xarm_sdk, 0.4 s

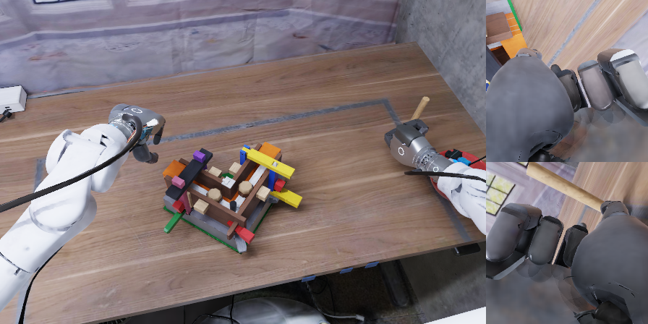R 581 -487 78, 72 -62 -31, -67 -74 -7, 34, tips -33 -136 248, -31 -179 250, -8 -135 151, 11 -139 143, 32 -146 135. L 568 165 215, 13 2 -99, 98 -18 13, 23, tips -21 151 239, -20 180 239, 0 141 147, 18 144 139, 35 150 128. Camera 48 86 883, 55 -12 -83, -21 -98 0
right.set_servo_cartesian([581.0, -487.3, 77.7, -167.9, -71.5, -53.5])
right.set_gripper_position(297)
right.move_thumb(-32.8, -136.0, 248.0)
right.move_index(-31.0, -179.5, 250.2)
right.move_middle(-8.2, -134.8, 151.4)
right.move_ring(11.0, -138.5, 142.9)
right.move_little(32.3, -146.0, 135.2)
left.set_servo_cartesian([567.9, 165.4, 214.6, 172.7, -2.7, 80.1])
left.set_gripper_position(204)
left.move_thumb(-20.9, 150.7, 239.0)
left.move_index(-19.7, 179.8, 238.8)
left.move_middle(0.2, 141.2, 146.5)
left.move_ring(17.9, 144.5, 138.6)
left.move_little(35.4, 150.0, 128.3)

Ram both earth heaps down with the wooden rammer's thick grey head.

right.set_servo_cartesian([579.9, -484.7, 91.9, -162.2, -69.2, -62.4])
right.set_gripper_position(322)
right.move_thumb(-32.6, -136.5, 247.9)
right.move_index(-30.8, -178.8, 250.0)
right.move_middle(-8.3, -134.9, 151.3)
left.set_servo_cartesian([563.6, 188.0, 225.7, 174.7, -2.3, 81.6])
left.set_gripper_position(224)
left.move_thumb(-20.8, 151.0, 238.8)
left.move_index(-19.6, 179.1, 238.5)
left.move_ring(17.9, 144.5, 138.5)
